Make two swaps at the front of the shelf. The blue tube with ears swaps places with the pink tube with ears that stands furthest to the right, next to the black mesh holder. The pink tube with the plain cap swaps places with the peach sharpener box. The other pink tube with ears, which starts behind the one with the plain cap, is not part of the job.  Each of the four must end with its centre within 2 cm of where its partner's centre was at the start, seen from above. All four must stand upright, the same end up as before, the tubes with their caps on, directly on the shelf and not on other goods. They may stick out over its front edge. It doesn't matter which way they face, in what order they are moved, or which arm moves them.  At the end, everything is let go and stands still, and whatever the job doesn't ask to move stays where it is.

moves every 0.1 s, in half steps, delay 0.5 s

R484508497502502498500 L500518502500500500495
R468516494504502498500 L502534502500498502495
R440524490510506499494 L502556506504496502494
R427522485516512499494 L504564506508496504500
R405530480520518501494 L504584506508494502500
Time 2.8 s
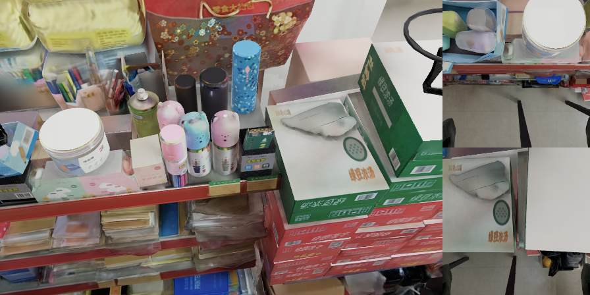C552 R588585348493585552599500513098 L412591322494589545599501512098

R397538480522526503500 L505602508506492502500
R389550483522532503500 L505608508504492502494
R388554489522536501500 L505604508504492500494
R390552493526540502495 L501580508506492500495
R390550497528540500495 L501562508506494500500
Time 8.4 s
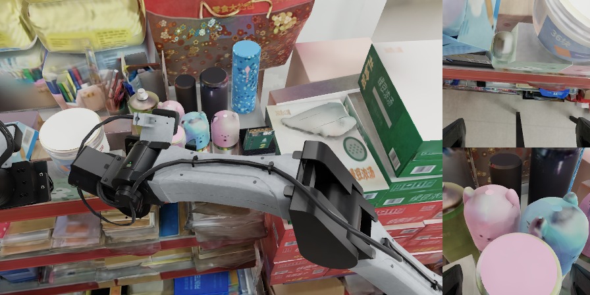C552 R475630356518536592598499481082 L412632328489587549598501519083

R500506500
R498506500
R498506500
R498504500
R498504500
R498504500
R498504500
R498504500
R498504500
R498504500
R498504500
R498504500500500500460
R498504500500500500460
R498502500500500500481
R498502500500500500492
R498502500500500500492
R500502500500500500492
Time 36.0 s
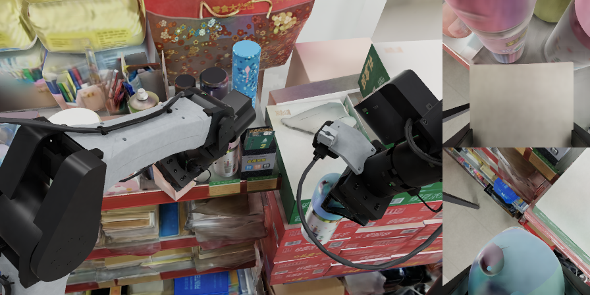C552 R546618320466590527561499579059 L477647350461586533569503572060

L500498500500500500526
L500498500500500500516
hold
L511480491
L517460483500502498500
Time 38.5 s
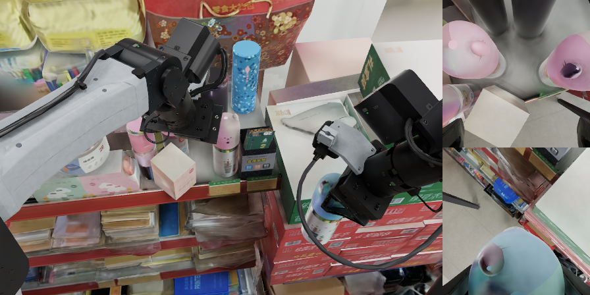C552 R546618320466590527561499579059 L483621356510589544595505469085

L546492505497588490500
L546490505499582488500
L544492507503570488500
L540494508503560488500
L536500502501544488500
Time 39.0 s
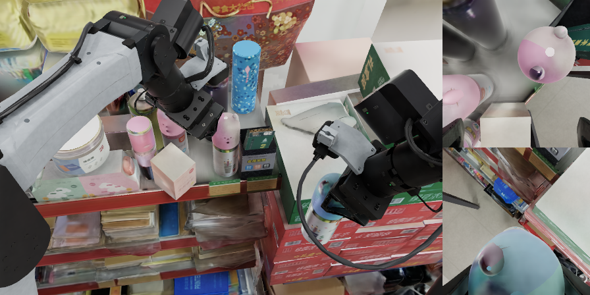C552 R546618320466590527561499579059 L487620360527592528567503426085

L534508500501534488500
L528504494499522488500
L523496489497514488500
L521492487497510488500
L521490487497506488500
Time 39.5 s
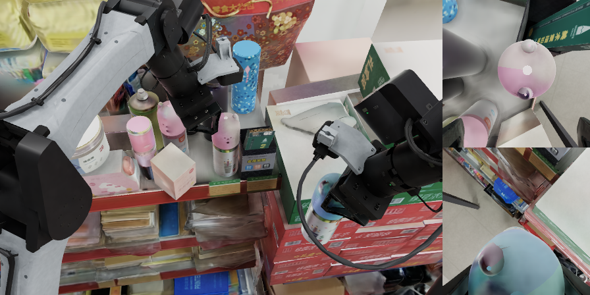C552 R546618320466590527561499579059 L491621365536592515534502406085

L519492487495506488500
L519492487495506488500
L517492489497504490500
L513494491496502494500
L506496494
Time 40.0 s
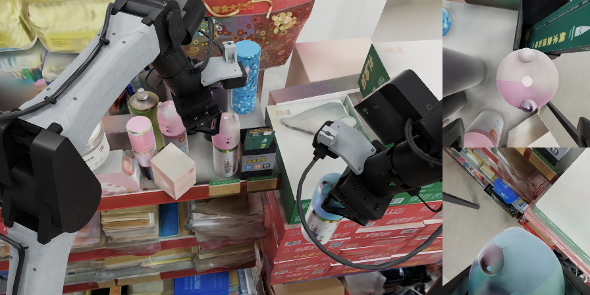C552 R546618320466590527561499579059 L493622366537592513527503404085

L504496496
L502498498
hold
hold
hold
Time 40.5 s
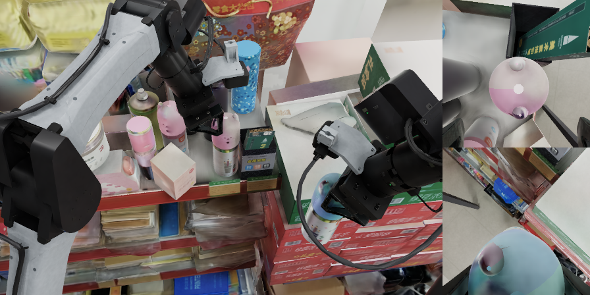C552 R546618320466590527561499579059 L495622365542590511525500403085

hold
hold
hold
hold
L504520500
L510540501498500502500
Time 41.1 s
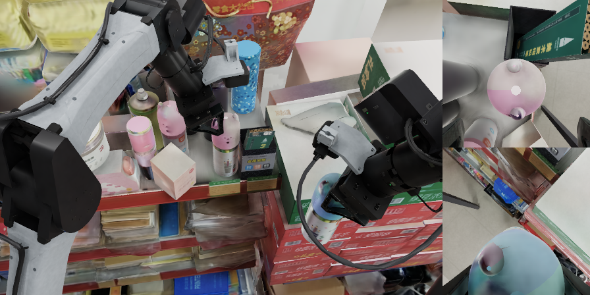C552 R546618320466590527561499579059 L495621364542590511525500403085

L512560499494500504500
L516566495494500504500
L520566495494500504500
L521566491494500506500
L516550495496500504500
L512540499
L508536499
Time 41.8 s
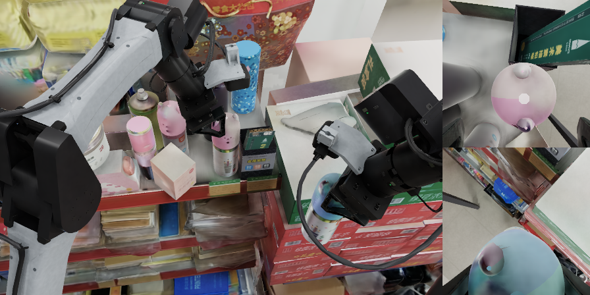C552 R546618320466590527561499579059 L496626367543589512526501403085

L508536497
L508526497
L504520494
L502520492
L500520494
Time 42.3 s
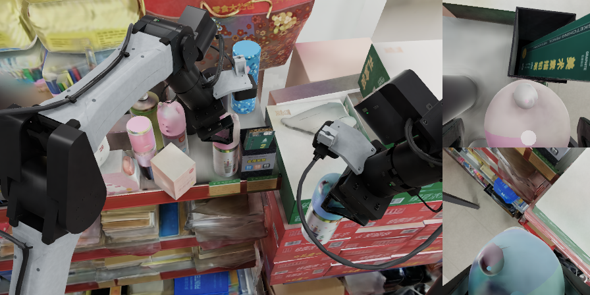C552 R546618320466590527561499579059 L499632367543590511526500403085

L500520494
L500520494
L500520494
L500516494
L500510498
L498504500
L500502500
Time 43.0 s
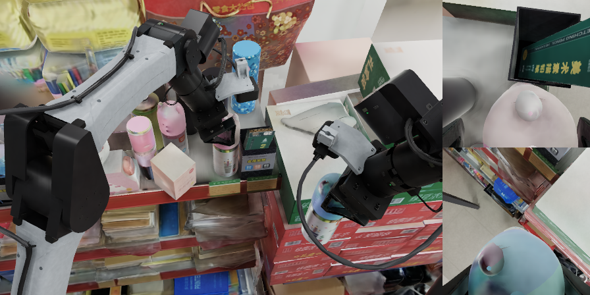C552 R546618320466590527561499579059 L500634368543590512525500403085

hold
hold
L500500500502500500464
L500498500502500500464
L498498498500500500483
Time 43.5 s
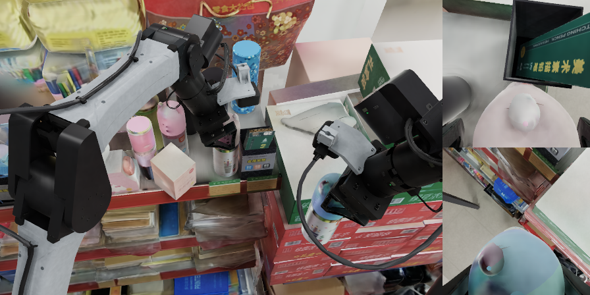C552 R546618320466590527561499579059 L501636367541590510525500403085

L498496498500500500493
L498494498500500500493
L498494498500500500493
L492470501504498498490
L484444505508498497490
L470440502506488496490
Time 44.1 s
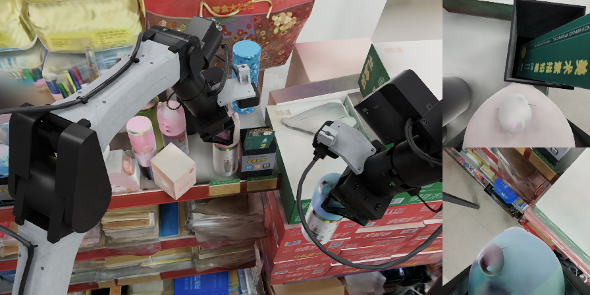C552 R546618320466590527561499579059 L501636367541590511525500403057

L460434502506480496490
L464430500508464497490
L470422500510452495490
L484420501512438493490
L492422501512430493490
L498430500510422493490
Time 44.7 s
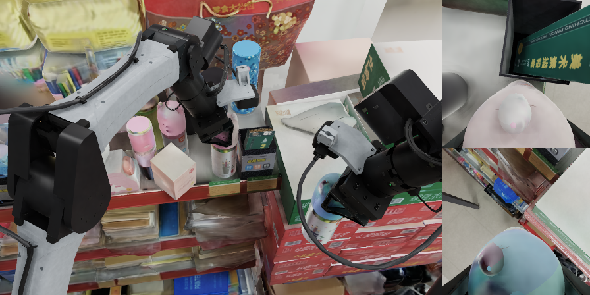C552 R546618320466590527561499579059 L499636365540591509528498404057

L506438498508420493490
L502448502508416495490
L496454506508414495490
L487452515512414493490
L481448521514414493490
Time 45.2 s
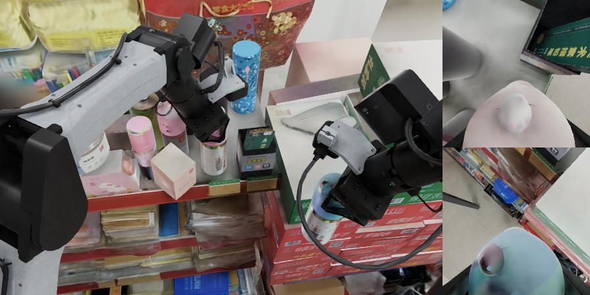C552 R546618320466590527561499579059 L495631364532592524559501420057

L469462520514420495490
L463478516512426499490
L465478520512436499490
L467480518512444499490
L477484519510458499490
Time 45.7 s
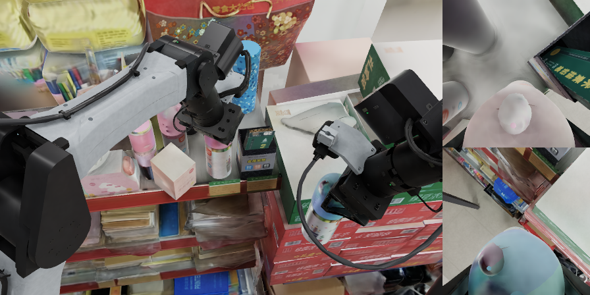C552 R546618320466590527561499579059 L497632362515593534590501456057

L483488517510468499490
L491488515508480499490
L493488514508488500490
L495488514508492500490
L497488514508496502490
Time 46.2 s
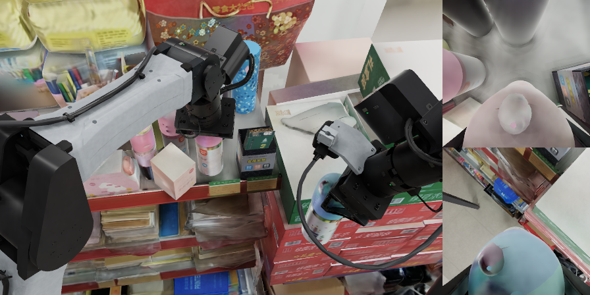C552 R546618320466590527561499579059 L492631363501592540600502492057

L497488512506496502490
L497488512506496502490
L499488512506498500490
L501486510506498500490
L503484508
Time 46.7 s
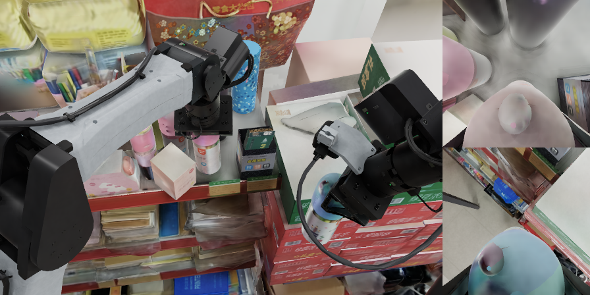C552 R546618320466590527561499579059 L491631363499591540600502500057

L503486508
L504490504
hold
hold
hold
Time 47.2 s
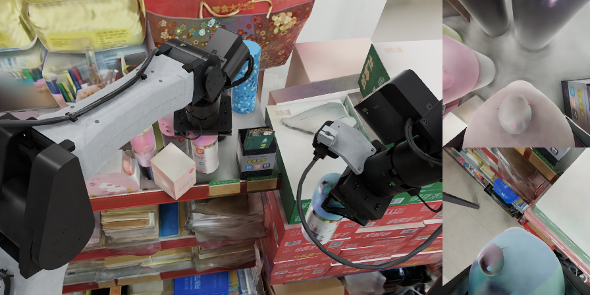C552 R546618320466590527561499579059 L490631364496591542600503501057

hold
hold
L484512499500492498490
L468520496500484498490
L460532492500482500490
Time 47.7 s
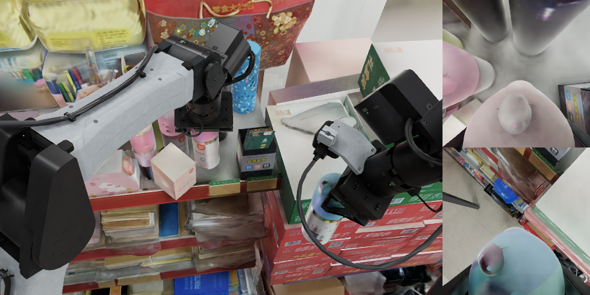C552 R546618320466590527561499579059 L491630365497590543600503502057

L455532483498482502490
L463516488500486500490
L469500490502490500490
L473500490500494500490
L473500490
L473500490
L473500490
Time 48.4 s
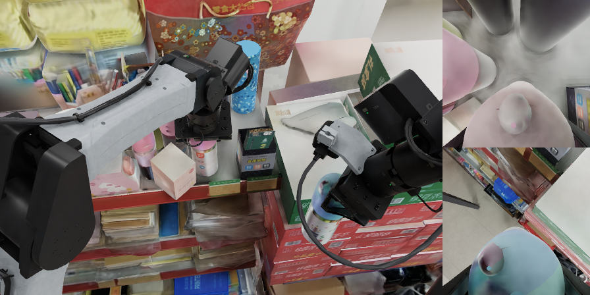C552 R546618320466590527561499579059 L489636364494590543600502508057

L473500490
L473500490
L476500493
L486500495
L494498496
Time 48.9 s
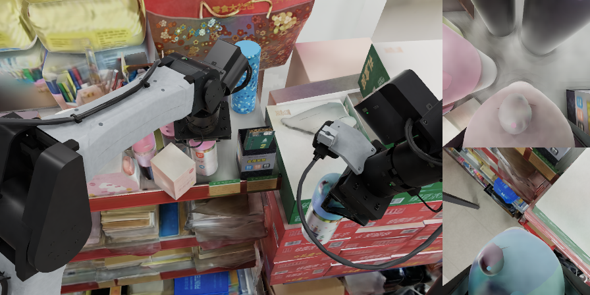C552 R546618320466590527561499579059 L489636364494590543600502509057

hold
hold
hold
hold
L500498498500500500530
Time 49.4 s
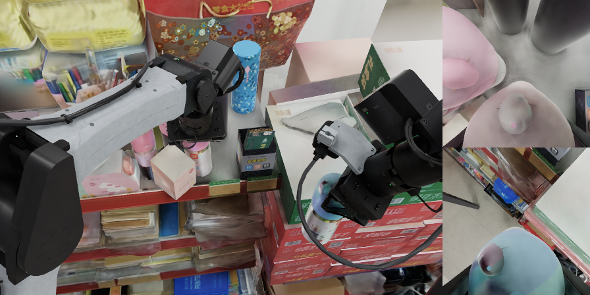C552 R546618320466590527561499579059 L486636364493590543599502511057

L500498500500500500530
L502500500500500500518
hold
L508478495
L515456489502502498500
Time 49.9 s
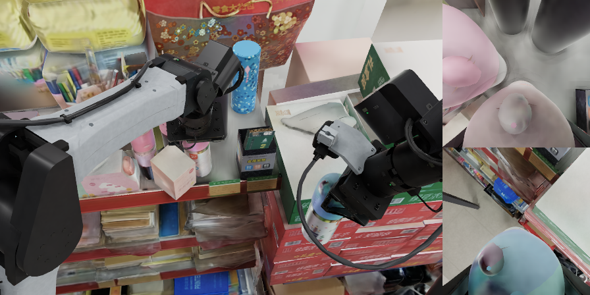C552 R546618320466590527561499579059 L486636363493590543599502511067

L519454479504502496500
L522456473506502494500
R479492509502498502490 L525468449506502494500
R461484518504496502490 L524490431
R436478526504492502490 L493494425
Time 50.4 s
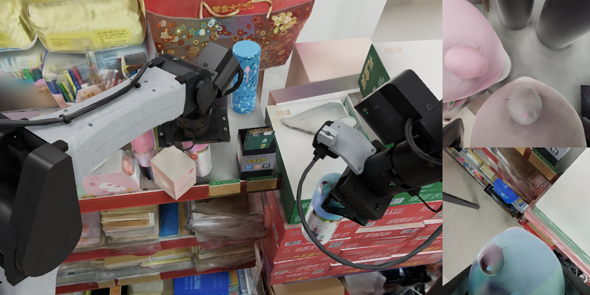C552 R546618320466590527561499579059 L484636361490592539599506511085

R422478529502492504490 L464486432500500498500
R404480536502492502490 L426466439
R391482541500490502490 L405452446500502498500
R379482551500490502490 L397454455
R376484554500488500490 L406462458498506498500
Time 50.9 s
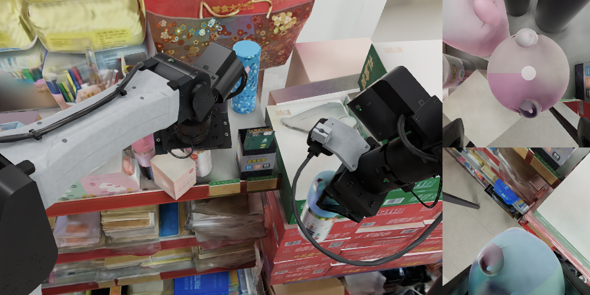C552 R541617322465590527559499581059 L485630350492591541599504510085

R376486558500488502490 L428476465496508498500
R380488559500488502490 L442484470496508500500
R406498564500488502490 L463494482496508500500
R426508570500490500490 L477500485494510498500
R454522563500492500490 L493508492494510498500
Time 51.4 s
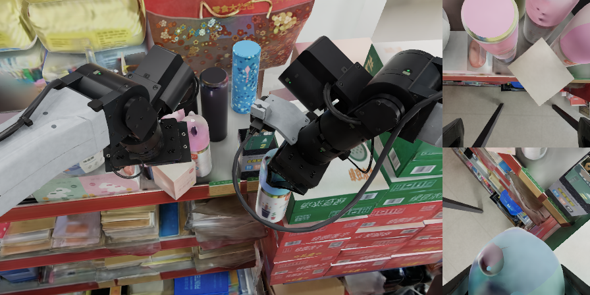C552 R519614332463590523552499585059 L464620338491589544599503515085

R474530561500494502490 L502510494492508498500
R497532546498498500490 L510512499492508498500
R504526532 L512512501494506498500
R501514516 L512512503494506498500
R498508506 L512512503494506498500
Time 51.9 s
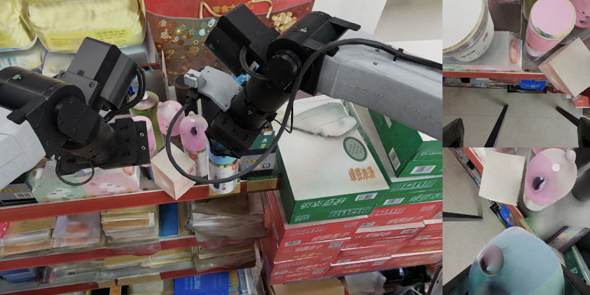C552 R499614346463590522548498588059 L453615334491589545599503515085

R498510500 L510510503496504498500
R498510500 L508510504
R498510500 L506510504
R498510500 L504508504
R498510500 L502504502
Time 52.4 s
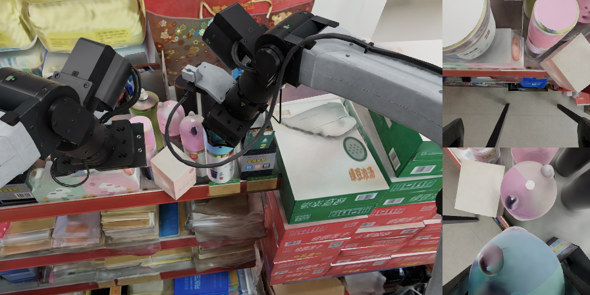C552 R500618353463590523548498588059 L454615333492589544599503512085

R500512498
R500510498
R502510498
R502508498
R504506498
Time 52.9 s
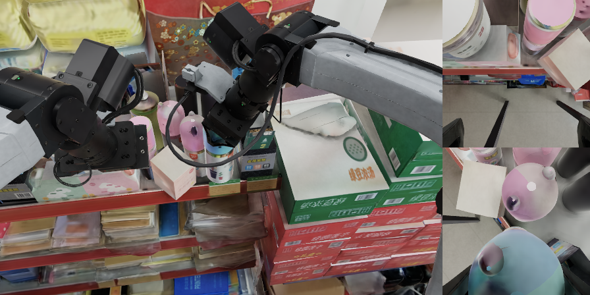C552 R499618353462590522547498588059 L454616334493590543599502511085

hold
hold
hold
hold
hold
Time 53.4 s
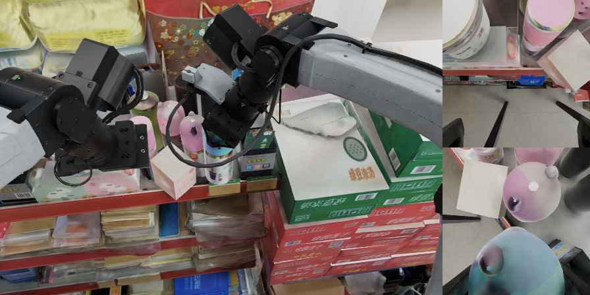C552 R499619352462590521547499588059 L454616334493590543599502511085

R507516508498500498490
R517534515496500496490
R516532531498502498490
R511524541500502500490
R503516542
R500510538504500502490
R494506536
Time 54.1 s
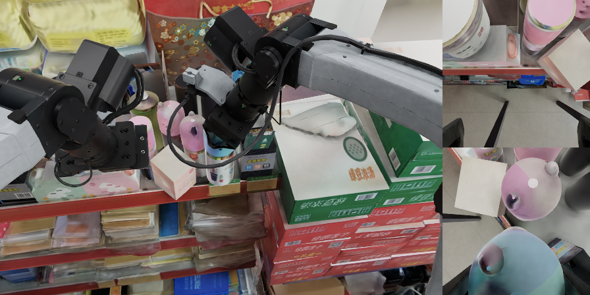C552 R500621354463591520547500588059 L454617334493590543599502511085

R490500533506500504490
R490502533504500504490
R488502533504502504490
R488498529504500504490
R489502523
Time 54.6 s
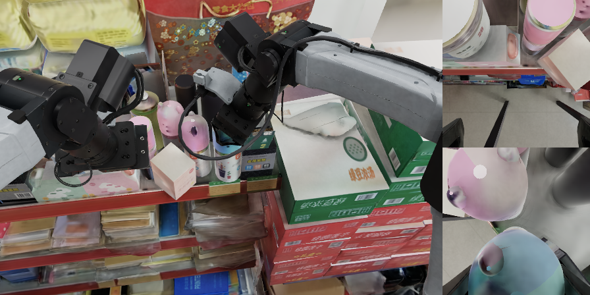C552 R503627361465591520549499587059 L454617334493590543599502511085

R491502517
R491502513
R493502512
R493502512
R493502510
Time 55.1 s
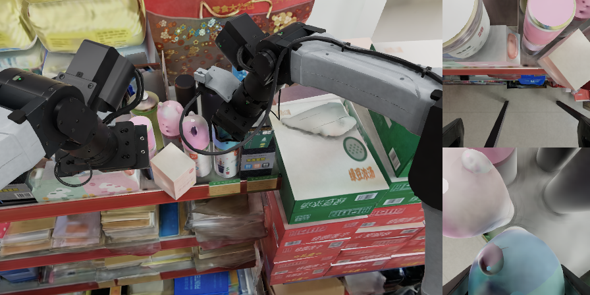C552 R503630365464591521550500587059 L454617334493590543599502511085

R493502510
R496502508
R498502504
R500496500
R500496500
R500496500
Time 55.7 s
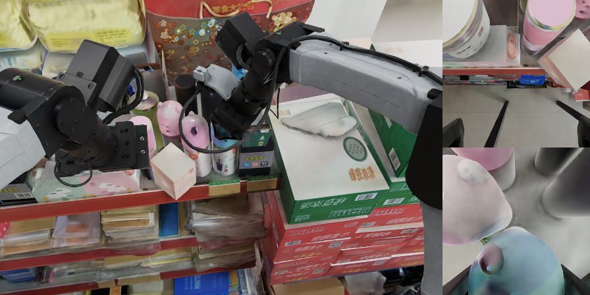C552 R502630366463590522549499587059 L454617334493590543599502511085

R500496500
R500496500
R500496500
R500496500
R500496500
R500496500
R500496500
R500496500
R500496500
R500496500
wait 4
R500496500500502500530
R500496500500502500530
R500500500500502500517
R502506496
R511486491
R519466485
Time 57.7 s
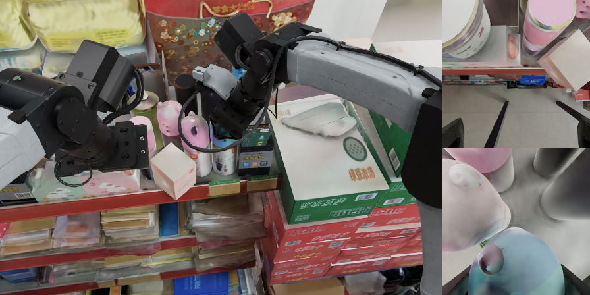C552 R502630367463590521549499587070 L454617334493590543599502511085

R529438482502504500500
R535408482508508502500
R548382469510514505500
R557370457510520507500
R564404440508520504500
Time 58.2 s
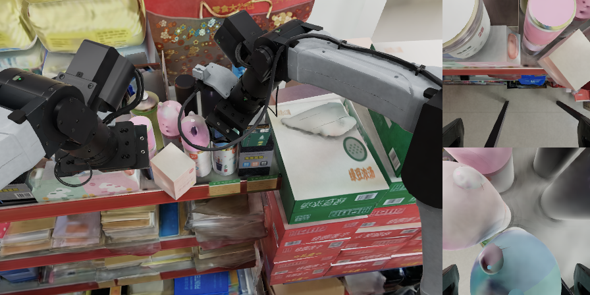C552 R503630365465592519549501587087 L454617334493590543599502511085

R565440426506518504500
R557484425502514502500
R544508437500510502500
R525518449
R519520455
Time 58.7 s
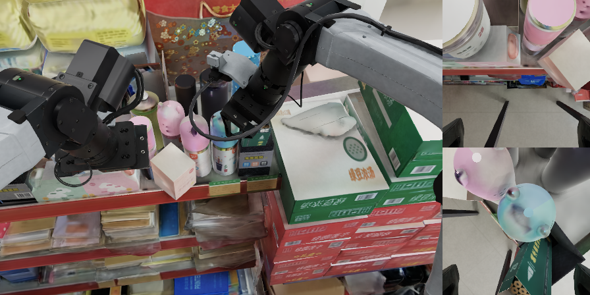C552 R512612357466591523554500584087 L454617334493590543599502511085

R510514471
R505510482
R503508490
R503508490
R503508490
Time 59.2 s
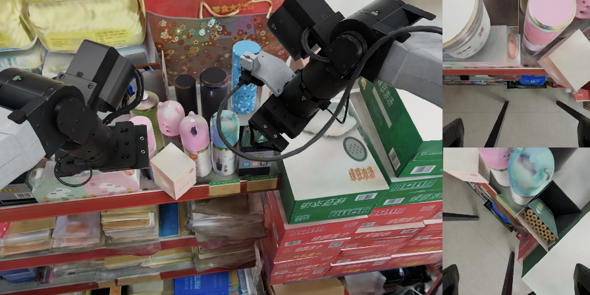C552 R521610345465590526559500581087 L454617334493590543599502511085

R503508490
R502504492
R500500496
hold
hold
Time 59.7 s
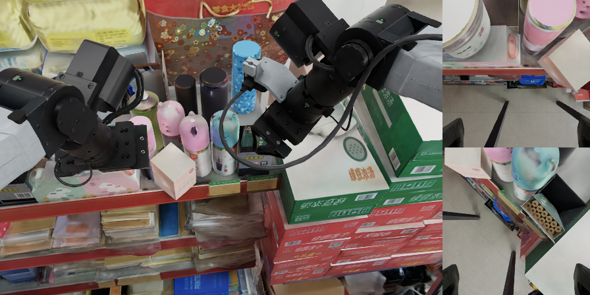C552 R521610344465590526559500580087 L454617334493590543599502511085

hold
hold
hold
hold
hold
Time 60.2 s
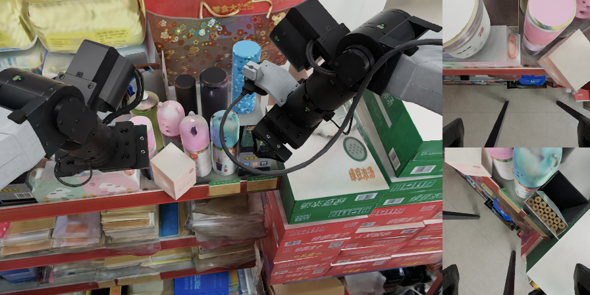C552 R522611343466590526560500580087 L454617334493590543599502511085

hold
hold
hold
hold
hold
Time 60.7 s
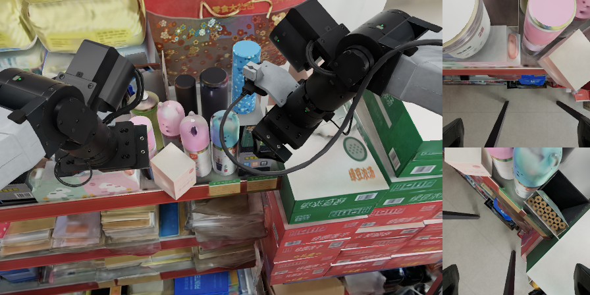C552 R522611343466590526560500580087 L454617334493590543599502511085

hold
hold
hold
hold
hold
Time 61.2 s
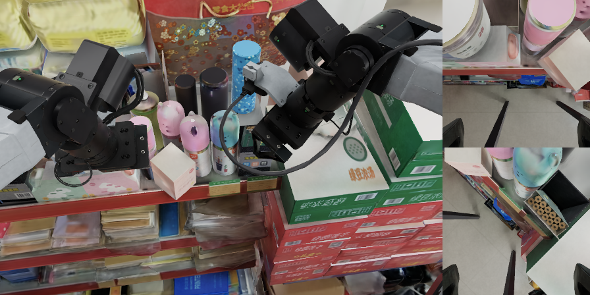C552 R522611343466590526560500580087 L454617334493590543599502511085

done
